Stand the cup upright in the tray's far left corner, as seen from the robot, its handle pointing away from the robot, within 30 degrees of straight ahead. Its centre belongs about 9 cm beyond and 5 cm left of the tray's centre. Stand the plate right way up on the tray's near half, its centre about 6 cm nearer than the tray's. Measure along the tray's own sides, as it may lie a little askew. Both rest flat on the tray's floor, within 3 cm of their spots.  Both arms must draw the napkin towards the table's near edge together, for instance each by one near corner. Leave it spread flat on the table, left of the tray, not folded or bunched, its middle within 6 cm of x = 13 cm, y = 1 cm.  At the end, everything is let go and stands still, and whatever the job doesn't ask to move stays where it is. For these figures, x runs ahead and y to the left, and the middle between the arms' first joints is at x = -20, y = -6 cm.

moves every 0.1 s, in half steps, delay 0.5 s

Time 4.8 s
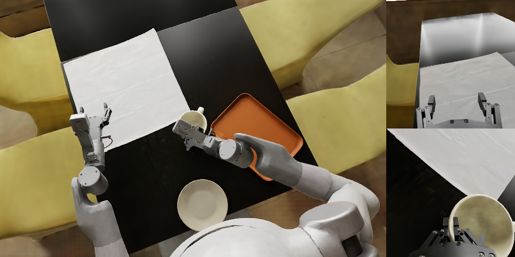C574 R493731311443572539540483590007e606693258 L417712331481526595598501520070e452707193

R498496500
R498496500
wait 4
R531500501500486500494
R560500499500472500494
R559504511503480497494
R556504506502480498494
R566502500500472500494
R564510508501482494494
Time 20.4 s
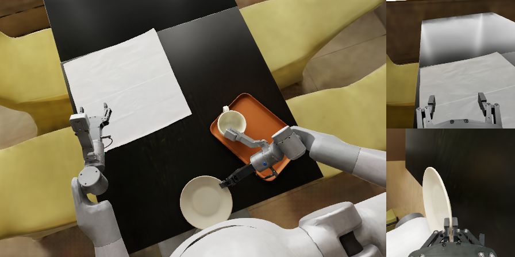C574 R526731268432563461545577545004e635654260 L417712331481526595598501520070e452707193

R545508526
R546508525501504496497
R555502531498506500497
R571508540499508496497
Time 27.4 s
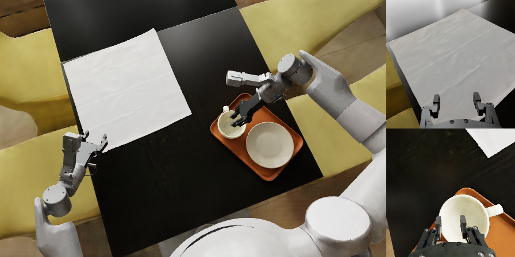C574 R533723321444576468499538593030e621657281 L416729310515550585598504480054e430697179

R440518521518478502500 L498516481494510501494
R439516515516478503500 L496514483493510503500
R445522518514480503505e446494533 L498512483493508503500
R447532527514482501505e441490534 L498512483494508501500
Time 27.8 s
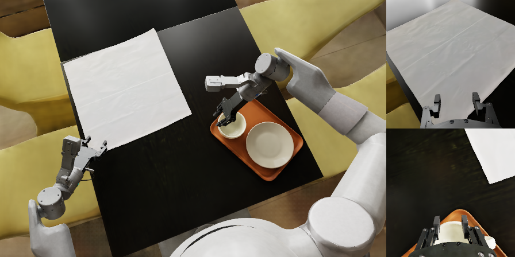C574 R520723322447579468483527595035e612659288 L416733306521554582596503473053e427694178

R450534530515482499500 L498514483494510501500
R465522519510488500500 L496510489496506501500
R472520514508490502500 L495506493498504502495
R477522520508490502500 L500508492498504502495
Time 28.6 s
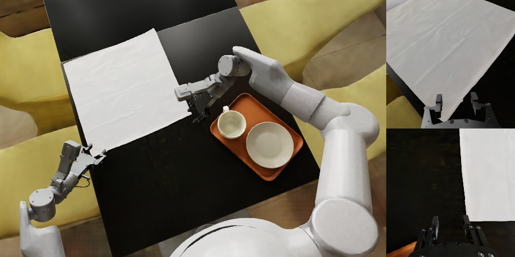C574 R500733329453584471458507590040e592661298 L415738300530560574593501462047e422690177

R490508510502496500500 L497502497
R490508508504496501500 L499502496498502502500
R490508508 L499504496
R490508508502496500500e482488506 L499502496
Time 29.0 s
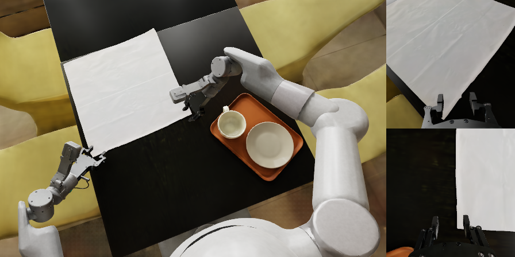C574 R496738332454584472453503588040e586660300 L415739299531562572592500460043e421689177

R494506507e486486507
R498500508
R499496504
R498496502
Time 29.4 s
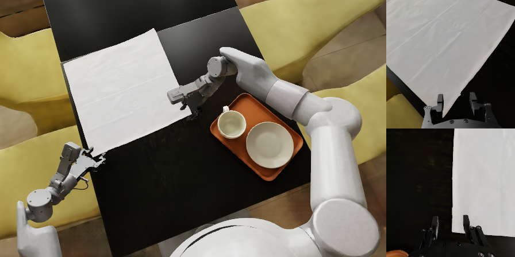C574 R494740333455585473450501587040e582661301 L415740298533562571591500458043e421689177

R498496502
R500496502
hold
hold
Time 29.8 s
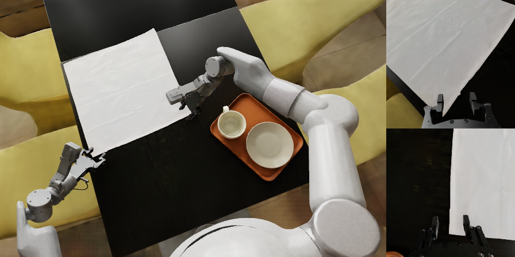C574 R493741334455585472449501586040e580659302 L415740297533563571591500458043e420688177

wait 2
R500516500 L501516506
R498528498 L499528512
R497534493 L501528515
R497528495 L499520512
R499524496 L500518510
R499520496 L502516511
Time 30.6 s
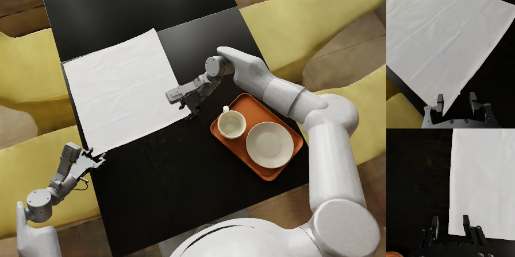C574 R493741334455585473449500586040e580659302 L415740297533563571591500458043e420689177

R499520496 L502514511
R499520496 L500512510
R499520496e491496502 L500514508
R498514498e493494503 L501510506
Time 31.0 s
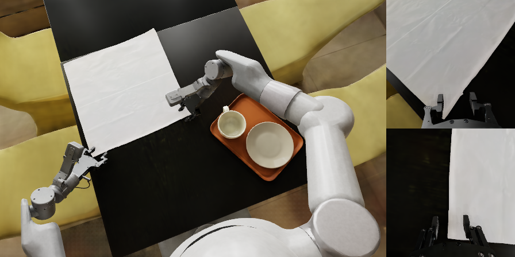C574 R492746334455585473449500586040e578661301 L415745299533563570591500458043e421690180

R500510498503498497460 L501504504500502500460
R500508498500500498460 L501500504500502500460
R504506493498500498473 L501500504500500500470
R503506495500500498492 L500500502500500500487
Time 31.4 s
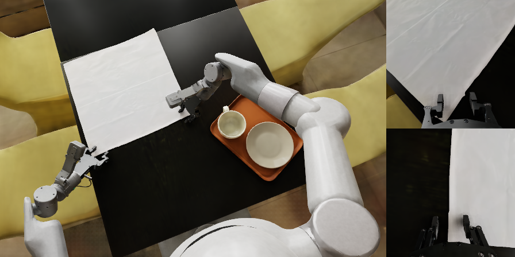C574 R492749334454585473449500586040e577662301 L415748300533563570591500458043e422691182

R503506495500498500492 L500500502500500500487
R503504497498500500492 L500500502500500500487
R503504497
hold
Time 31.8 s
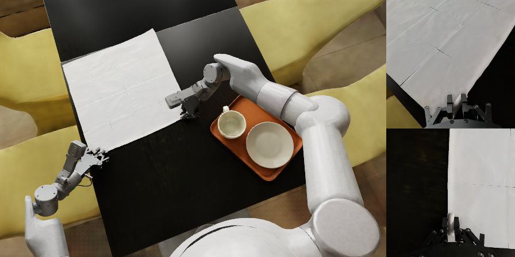C574 R491750334455585474449500586009e576662301 L415749301533563570590500457014e422691183

hold
hold
hold
R510494475 L509494479
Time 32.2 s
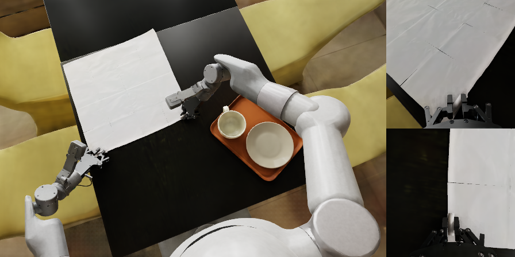C574 R492750334455585474449500586009e576662301 L415749301533563570590500457013e422691183

R521488453 L520488457
R528488437 L526492438
R527492432 L527496434
R528492430 L527498432
R518494457 L515500458
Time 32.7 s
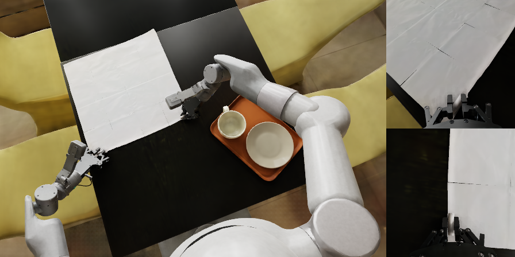C574 R492750333455585474450500586009e578662301 L415749301533563570590500457013e422691182

R518496457 L516502456
R523498444500502502492 L520498445502502500490
R530498429 L527502432
R518496457 L515502458
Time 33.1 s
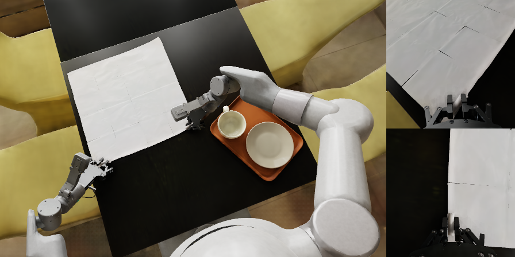C574 R498749321455586474450500586009e589660299 L421747290534563570590500457013e424689171

R515496458 L518502457
R522498446 L522498446
R530498431 L530504431
R518498457e529504480 L517502459
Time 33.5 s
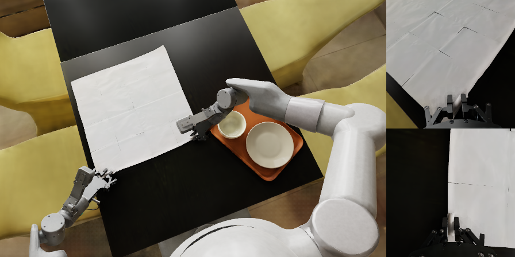C574 R502749311455585474450500587009e598659296 L425746280534562570590500456013e426685161

R518498457500500500492e530504478 L517502459498502500490
R523494444 L522498448
R528494430 L529502433
R517498459 L518502457
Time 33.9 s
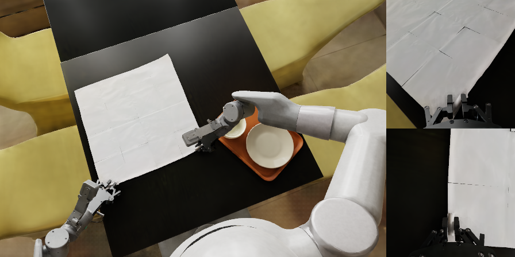C574 R507749301455585474450500587009e605659293 L429746270534562570590500456013e429681152

R518498457500502500492 L517502459
R522496446 L524498448
R530498431 L532502431
R518498457 L518502457
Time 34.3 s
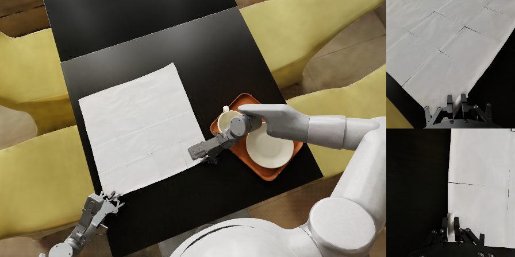C574 R511749290455586474451500587009e612658288 L434746260535563570589500455013e433675145

R518498457 L517504459
R522500446 L524500448500502500490
R529502435498502502492 L528504439
R518500457 L519502459
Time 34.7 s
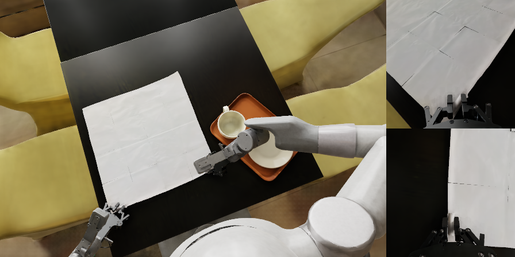C574 R516749280455586475451500587009e617657284 L438746250535563570589500455013e439670138

R514500464 L516502467
R513500468 L514502466
R514500466 L516502467
R510500474 L512502474
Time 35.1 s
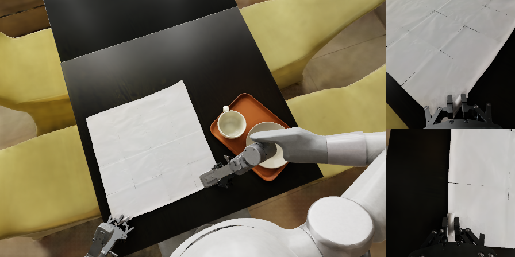C574 R520749270455586476452499588009e622655280 L442747240536563569589500454013e444665133

R509500479 L508500481
R506498483 L507500485
R505498485 L507500485e522500495
R505498485 L507500487e526502495
